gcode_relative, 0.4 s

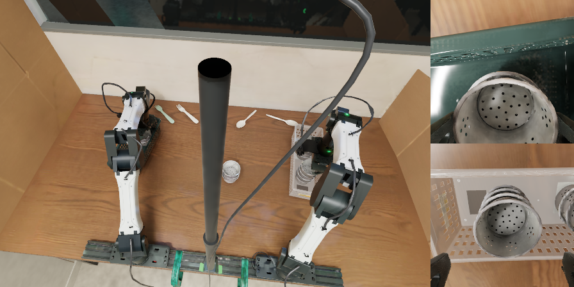R 362 -361 159, 2 -1 -100, 99 -13 2, 92. L 493 369 65, 5 23 -97, 95 -30 -2, 76. Camera -112 -8 930, 56 4 -83, 9 -100 2

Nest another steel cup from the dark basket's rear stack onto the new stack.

T1 G91 G1 X0.0 Y0.0 Z0.0 A0.0 B0.0 C0.0 S92.4
T2 G91 G1 X-2.1 Y0.5 Z-0.8 A0.3 B0.4 C0.0 S69.0
